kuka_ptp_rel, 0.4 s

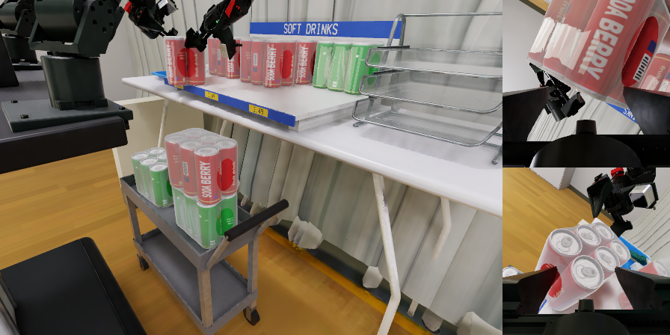R joints 25 129 97 -20 -59 96, 404 106 186, -12 90 -41, 82 32 47, 86. L joints 24 133 99 -85 67 99, 403 258 184, 17 -92 -35, 84 32 -44, 86. Camera -86 -667 205, 61 65 -45, 73 -68 2

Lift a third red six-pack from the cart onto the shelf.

R: PTP_REL {A1 -0.15, A2 0.85, A3 0.13, A4 0.99, A5 0.76, A6 0.32}
L: PTP_REL {A1 0.67, A2 1.47, A3 1.63, A4 -0.30, A5 -1.73, A6 0.62}
